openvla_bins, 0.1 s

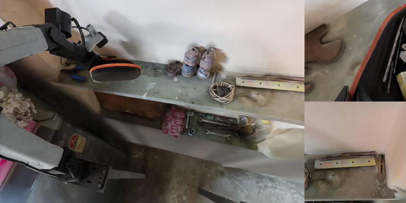R 417 -30 239, 25 -50 83, 97 17 -19, 98. L -210 -161 624, 39 2 92, 72 62 -31, 9. Camera 554, -11 -44 -89

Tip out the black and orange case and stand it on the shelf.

128 128 128 128 128 128 255 129 124 127 129 126 141 0
